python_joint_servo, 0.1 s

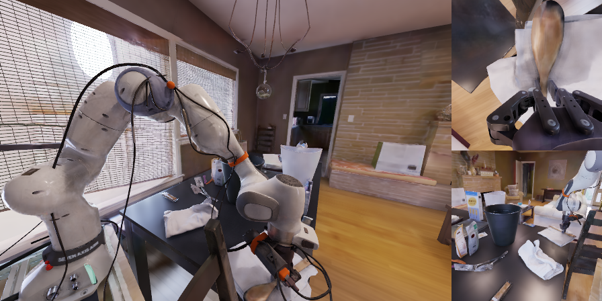R joints -30 35 -16 -112 17 146 -41, 420 -443 33, 0 1 -100, 28 96 1, 22. Camera 25 -601 544, 69 69 -23, 71 -71 1
arm.servo_j([-0.529, 0.618, -0.288, -1.960, 0.301, 2.540, -0.719])
arm.gripper.move(0.022)

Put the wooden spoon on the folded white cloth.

arm.servo_j([-0.530, 0.626, -0.290, -1.940, 0.303, 2.531, -0.706])
arm.gripper.move(0.000)
